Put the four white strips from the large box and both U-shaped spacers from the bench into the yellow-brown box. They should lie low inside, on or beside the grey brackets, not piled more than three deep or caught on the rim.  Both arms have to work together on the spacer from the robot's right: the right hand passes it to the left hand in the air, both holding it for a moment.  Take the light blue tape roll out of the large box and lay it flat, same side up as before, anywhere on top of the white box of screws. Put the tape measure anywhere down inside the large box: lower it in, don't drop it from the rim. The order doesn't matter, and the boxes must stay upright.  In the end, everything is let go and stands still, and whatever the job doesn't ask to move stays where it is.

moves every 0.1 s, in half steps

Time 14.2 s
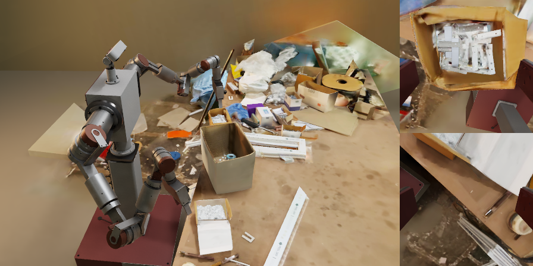C534 R484781525529596499554482418084e434774490 L534778751510599502516500401083e478751792

L504398459
L502400460
L502400460
L503440475e527448487
L503482492e507474505
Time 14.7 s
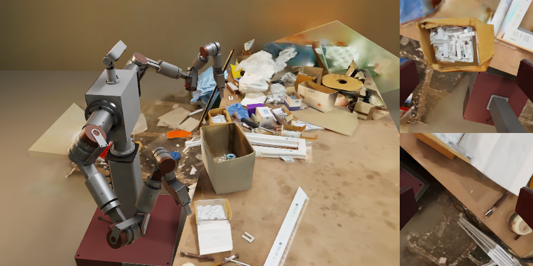C534 R484781525529596499554482418084e434774490 L535754741511599502515500401083e491737783

hold
hold
hold
L506500485498498500500e507500489
L523506439492494501500e522500459
L545510378486490502500e537500417
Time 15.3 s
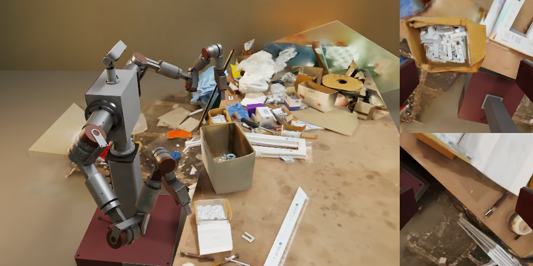C534 R484781525529596499554482418084e434774490 L538756733510599498519496402083e493736776

L559510324484488500500e549494380
L560506278484486498500e550484348
L549500247484486498500e543472324
L532490229485486496500e529460310
L512480227489486491500e511448306
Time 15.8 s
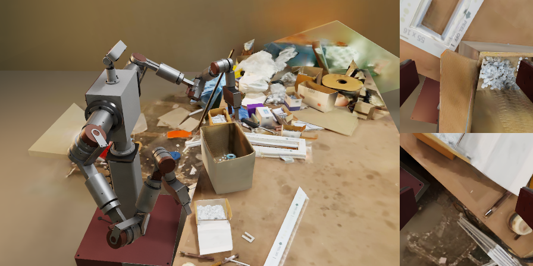C534 R484781525529596499554482418084e434774490 L551756671514598486533483407083e503730736

L492472241493488489500e492442316
L476470267494490487500e478440333
L469468306494494485500e469446363
L470472356496496486500e469458399
L479482418497498492500e479474438
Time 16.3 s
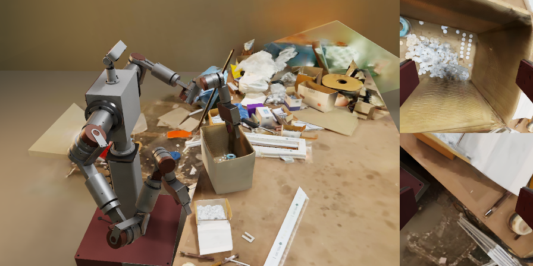C534 R484781525529596499554482418084e434774490 L545750622526595483538474411083e498717701

L491492469e491490477
L499498494
hold
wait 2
L499520494496494504500e500506500
L498572478488482519500e498526504
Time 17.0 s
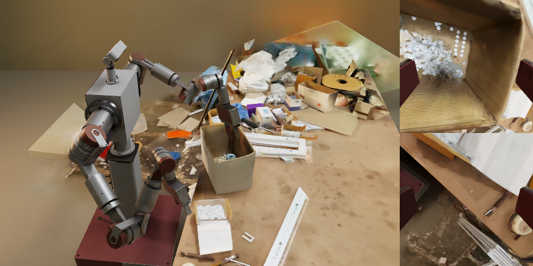C534 R484781525529596499554482418084e434774490 L545752618524595481542472414083e497718699

L492634463478466535500e497552508
L485682455471450549500e493572513
L477704458470438558500e490582515
L474704465472430557500e486584518
L475686477478432553500e484578518
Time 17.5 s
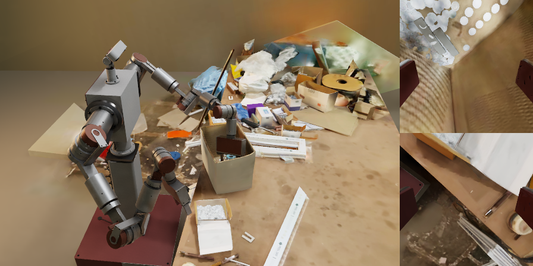C534 R484781525529596499554482418084e434774490 L540799608496592461589486457083e495735702

L479650490485444542500e483562514
L488592497491464525500e489540509
L494536501497486510500e494516503
L498508500
hold
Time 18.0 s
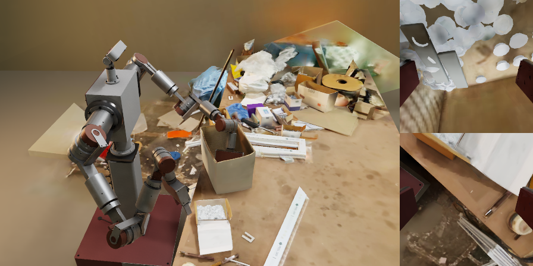C534 R484781525529596499554482418084e434774490 L538816607490589455598500478083e492743704

hold
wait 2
L500504500
L500506500
L500504500
L500504500
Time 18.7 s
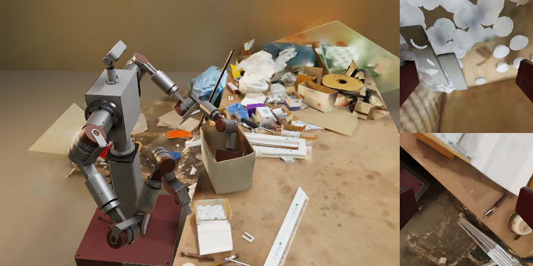C534 R484781525529596499554482418084e434774490 L538817607490589455598500478083e492743703

L500506500
L500506500
L500504500
L500504500
L500506500e493510495
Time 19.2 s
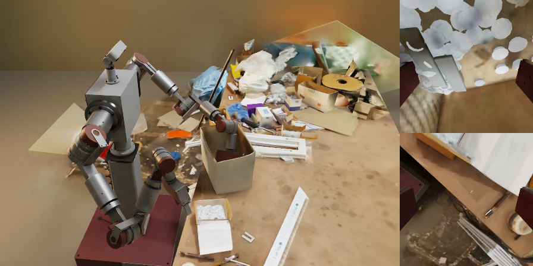C534 R484781525529596499554482418084e434774490 L538817607491589455598499478083e492744703

L500506500e493510495
L498506498
L500504500
L500500500
hold
L500500502
hold
L500500500
L500498500
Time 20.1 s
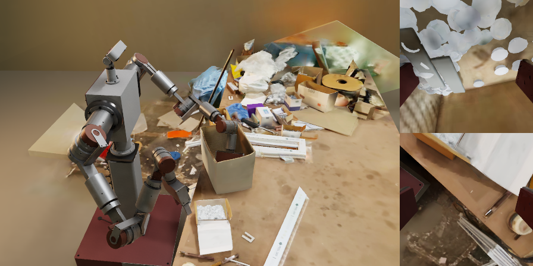C534 R484781525529596499554482418084e434774490 L538818607491589454598499479083e491745702

L500498500500500500460
L500500500500500500460
L500500500500500500460
L500498500500500500460
L500500500500500500464
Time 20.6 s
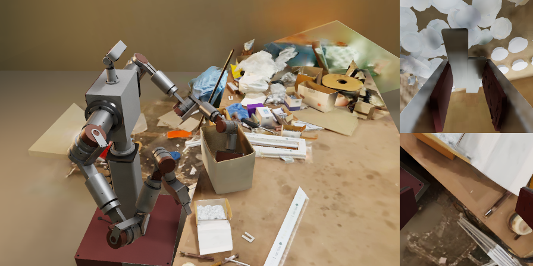C534 R484781525529596499554482418084e434774490 L538818607491589454598499479024e491745702

L500500500500500500477
L500500500500500500477
L502500500500500500477
L500456500
L500414500
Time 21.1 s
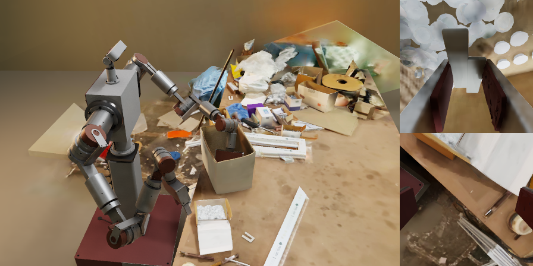C534 R484781525529596499554482418084e434774490 L537816607490589455598500478024e492744703

L502398500
L502398502
L502396500
L502396500
L502396500
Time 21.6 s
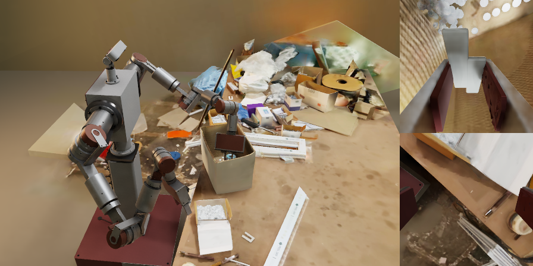C534 R484781525529596499554482418084e434774490 L538786607490589455598500478024e497732705

L502398500
L502396500
L500396498
L500396498
L500396500
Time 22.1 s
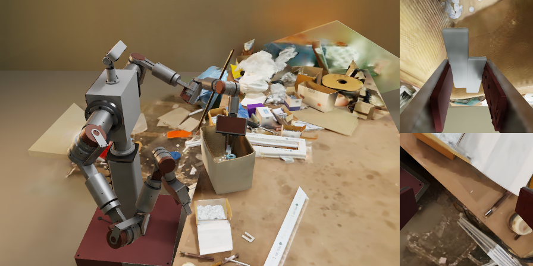C534 R484781525529596499554482418084e434774490 L538759607490589455598500478024e499717704

L500438500
L500482498
hold
hold
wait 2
L503500510e503504508
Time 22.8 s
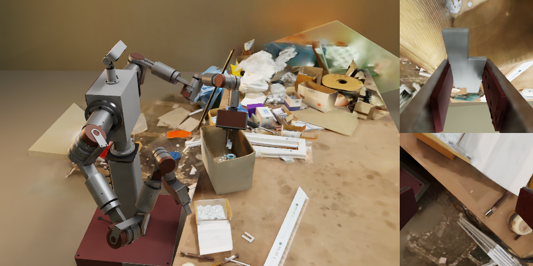C534 R484781525529596499554482418084e434774490 L539753607491589455598499478024e500713705

L513502543500508498490e509514531
L526504586500516496490e519526560
L534506629500520496490e522538590
L537506669499524492490e523548616
L534508701499528488490e515554639
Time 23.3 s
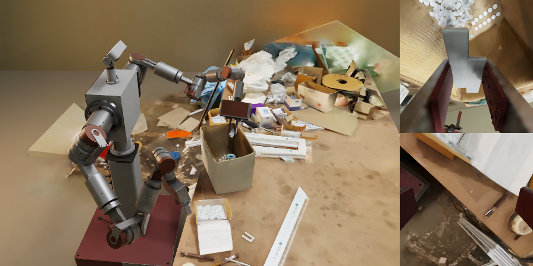C534 R484781525529596499554482418084e434774490 L545754638488589456591493460024e503721725

L529510728500530486490e505554654
L515508750504532483490e491550660
L499506762510532481490e476544664
L480502760514532478490e463536661
L465496749516530478490e452528652
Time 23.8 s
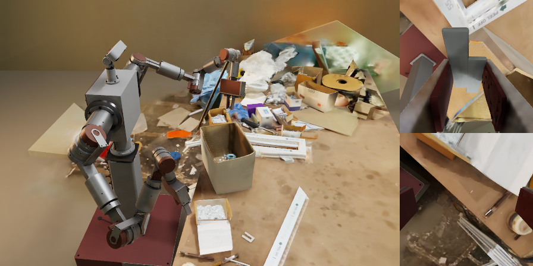C534 R484781525529596499554482418084e434774490 L545755703491594466572482433024e499732764

L453494733520528482490e447518637
L448490703520526484490e446508617
L449488663519522488490e450502594
L457490619517514492490e461498569
L473492569511508495490e476498539
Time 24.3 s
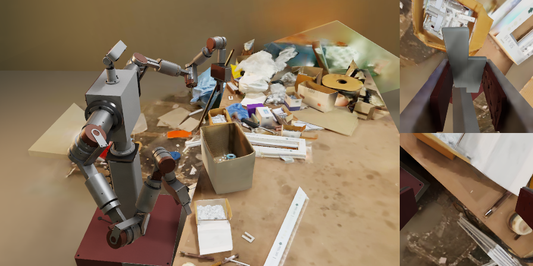C534 R484781525529596499554482418084e434774490 L533752746498599483555487417024e488734790

L491496527e490500515
L499500506
hold
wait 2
L502508498498502502490e502500498
L509528489499508508490e505502493
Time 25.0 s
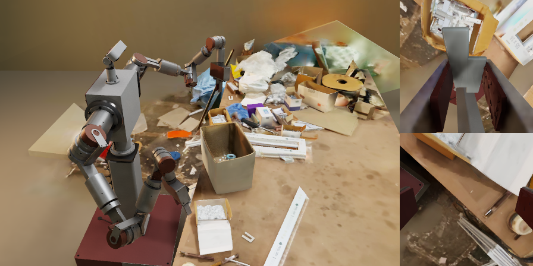C534 R484781525529596499554482418084e434774490 L533753748496599484552488416024e487734791

L516554480500516516490e510502485
L520580478498524522490e513504476
L520602478497526527490e515508472
L516618482499526526490e517508470
L509624491501526526490e517508468
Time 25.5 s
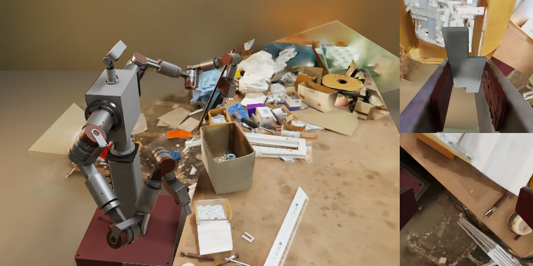C534 R484781525529596499554482418084e434774490 L537778743472595487533496406024e490735785

L502624500501524524490e516508466
L497614508500522520490e515508470
L494598517502518516490e511508473
L492574519501512512490e508506479
L493544513501508508490e505504487
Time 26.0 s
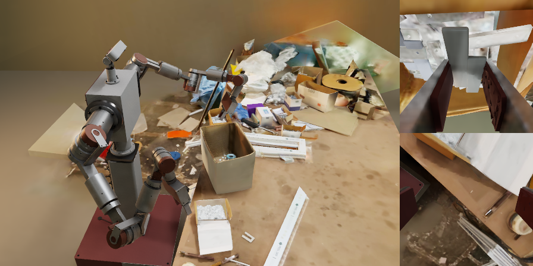C534 R484781525529596499554482418084e434774490 L536803746456589493516501401024e493737778

L498516504e503500494
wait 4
L500502500
L500504500
L500504500
L500506500
L500506500
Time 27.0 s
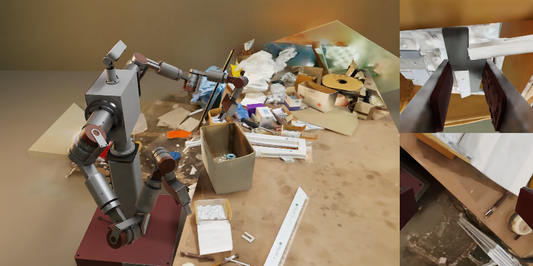C534 R484781525529596499554482418084e434774490 L536805746455589494515501401024e494737777

L500504500
L500504500
L500506500
L500506500
L500506500
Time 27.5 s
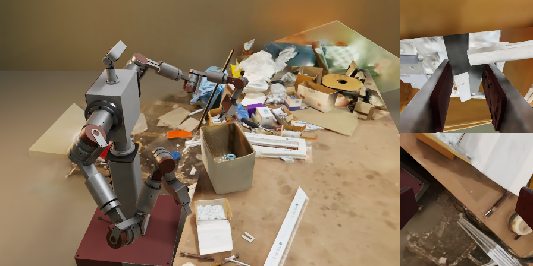C534 R484781525529596499554482418084e434774490 L536806746455589494515501401024e494738777

L500506500
L500500500
L500500500
hold
L500500500
L500498500
hold
L500498500
hold
L500500502500500500514
L500500502500500500509
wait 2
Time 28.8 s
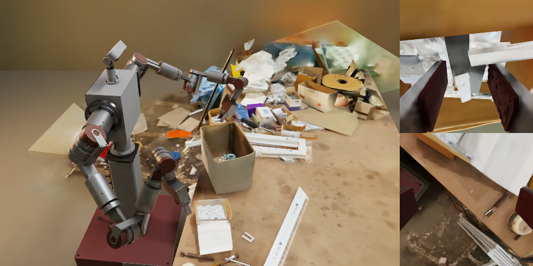C534 R484781525529596499554482418084e434774490 L536806746455589494515501401033e494737777

hold
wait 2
L500452500
L500404500
L502392484500500500540
L500398466500500500540
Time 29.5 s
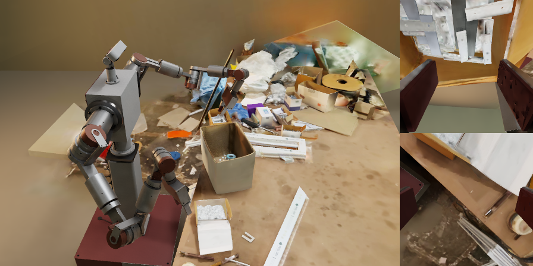C534 R484781525529596499554482418084e434774490 L536789744454589494516502401061e495731777

L502400460500502498533
L502400460500502498512
L502400460e520468462
L502400460e519466458
L501402458
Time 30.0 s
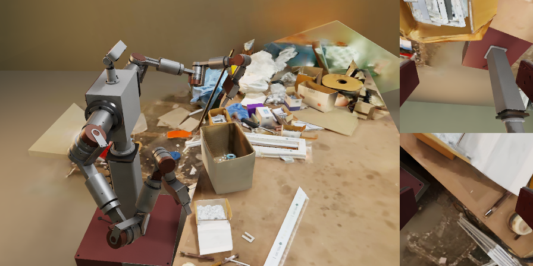C534 R484781525529596499554482418084e434774490 L536763734455589495515502401083e500721770

L502402460
L501442476
L501482492
hold
hold
L504504485504500498500e503500488
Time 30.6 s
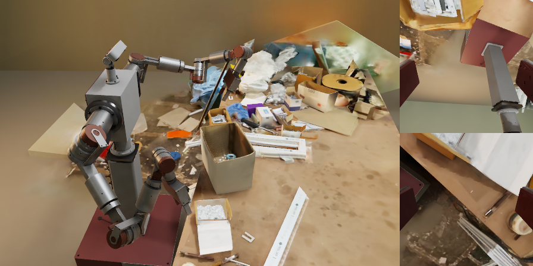C534 R484781525529596499554482418084e434774490 L536753730456589494515501401083e502714766

L516512446518502484500e511502457
L529518394532504466500e517504418
L535516339535508448500e519506383
L530502296529510432500e513504360
L512482265516514424500e503500349
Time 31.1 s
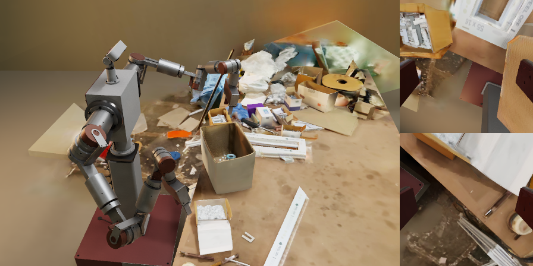C534 R484781525529596499554482418084e434774490 L543755692498598520517520404083e505715739

L487466254500518424500e492498352
L460454267487520433500e484494369
L449454310482518450500e480494396
L461468384487514471500e485496435
L483486454495506489500e493498475
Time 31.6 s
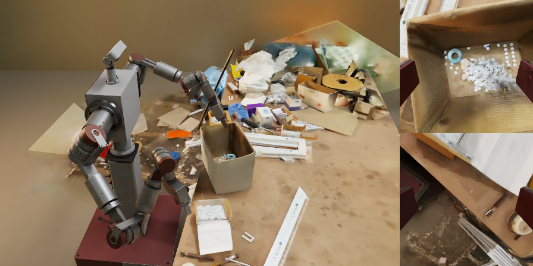C534 R484781525529596499554482418084e434774490 L535746646544590508510504401083e502714713

L497498492
L500500500
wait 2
L512526497498498502500e498516502
L539598490495492507500e495560507
L566684493493486511500e487610511
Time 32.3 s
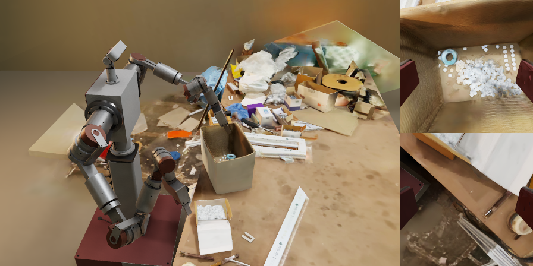C534 R484781525529596499554482418084e434774490 L541759644542591507515501401083e501722713

L571748508495482513500e473640515
L557770526499484510500e462644518
L532742535503490508500e458624517
L509660531504496504500e469580511
L498566514e487534506
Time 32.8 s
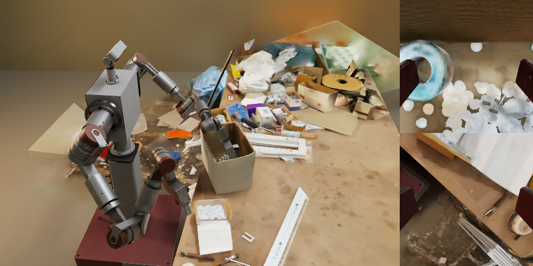C534 R484781525529596499554482418084e434774490 L551813650535593511524503403083e494751716

L500512502
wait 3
L500502502
L502504502
L502504502e483528490
L502504502e476536487
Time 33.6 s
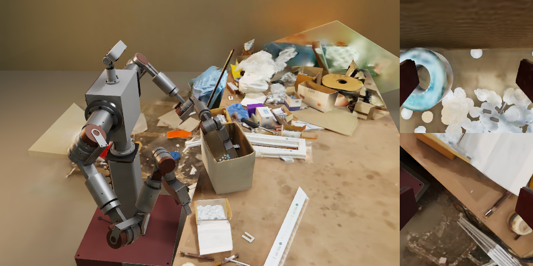C534 R484781525529596499554482418084e434774490 L552814650536593511524502403083e492754716

L496508500
L498506500
L500504500e480524486
L500504500e476530483
L496508498
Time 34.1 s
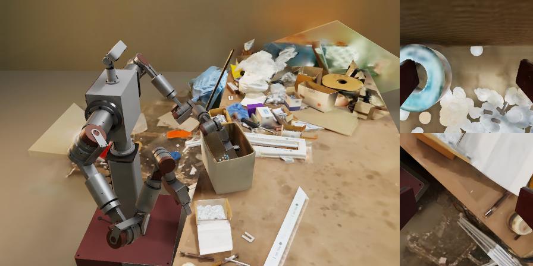C534 R484781525529596499554482418084e434774490 L552815650536593511524502403083e488759713

L498506500
L500506500
L500506500e487514489
L500504500e485516488
L498506498
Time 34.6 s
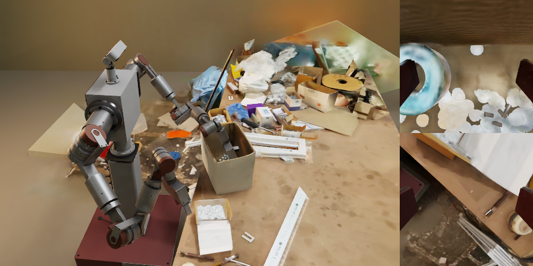C534 R484781525529596499554482418084e434774490 L552816650536593511524502403083e486761711

L500506500
L500500500
L500500500
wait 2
L500500500500500500460
L500500500500500500460
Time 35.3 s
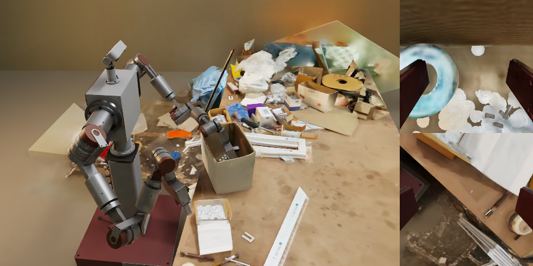C534 R484781525529596499554482418084e434774490 L552816650536593511524503403057e485762711

L500502500500500500460
L500502500500500500460
L498500500500500500463
L498500500500500500478
L498502500500500500479
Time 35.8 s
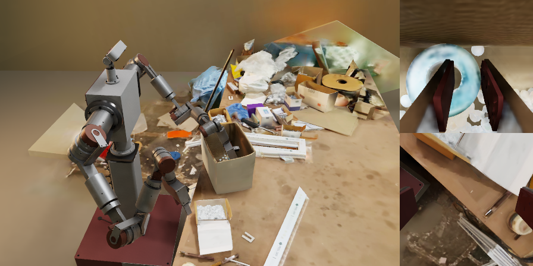C534 R484781525529596499554482418084e434774490 L552816650536593511524502403021e486761711

L498500500500500500480
L498500500500500502480
L492458499
L485412496
L483394494
L483394492
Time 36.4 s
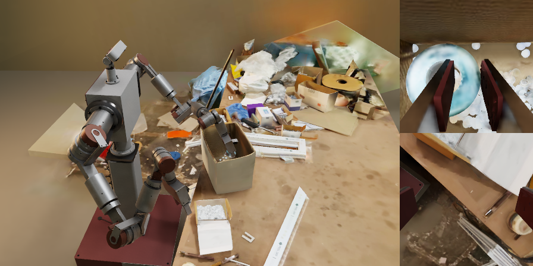C534 R484781525529596499554482418084e434774490 L549800650535593512524503403021e488757709

L483394492
L483394494
L483394494
L483394492
L483394492e525432487
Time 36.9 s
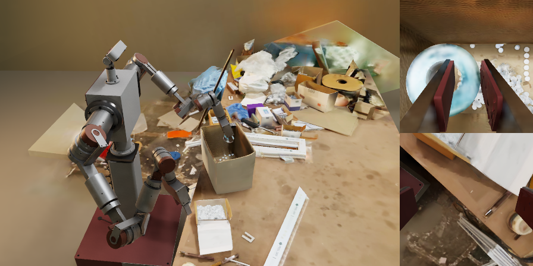C534 R484781525529596499554482418084e434774490 L544773648534593511524503403021e492744704

L483394494e525426491
L483392494
L481392494
L489436495
L498482498
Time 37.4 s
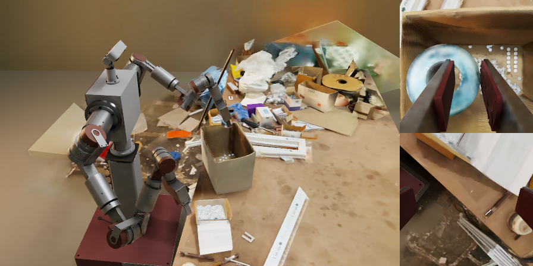C534 R484781525529596499554482418084e434774490 L541750647535593511524503403021e496729701

hold
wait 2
L522506516500498498490e506502513
L577518564502490496490e520502550
L643530633503478492490e533498595
L692532706506470485490e539494635
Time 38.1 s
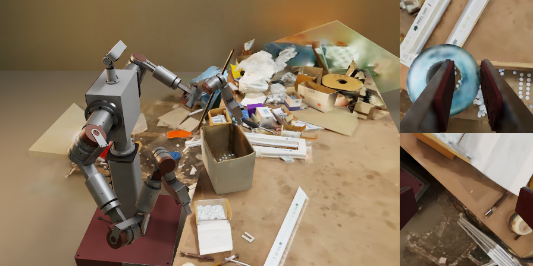C534 R484781525529596499554482418084e434774490 L561755666538591517534503406021e500729713

L705524767510468483490e533488657
L618510672507480489490e516490595
L601502686507480489490e508488594
L620494750510478485490e505480622
L602486766513474487490e499478623
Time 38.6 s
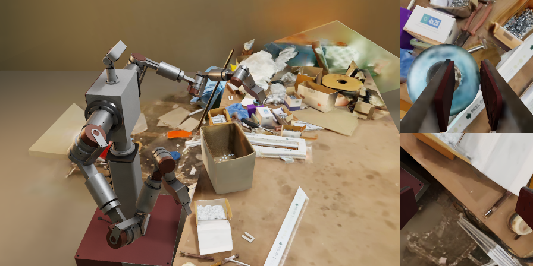C534 R484781525529596499554482418084e434774490 L597757726543584533553505416020e504726744

L555486667509486491490e496484573
L520492568504494496490e497494530
L504498514
hold
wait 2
L506510503e500504500
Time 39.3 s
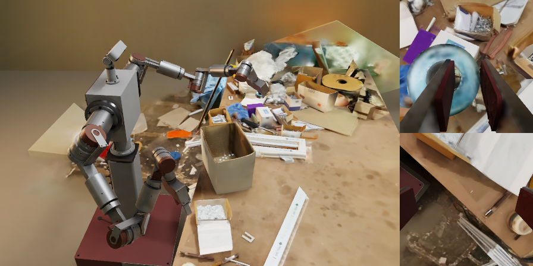C534 R484781525529596499554482418084e434774490 L602756741544582537557506418020e504725752

L524538515498506500490e496514504
L540574530496510500490e493530511
L547604547496510500490e489540513
L549620557498512500490e487546513
L543624562498514498490e486546516
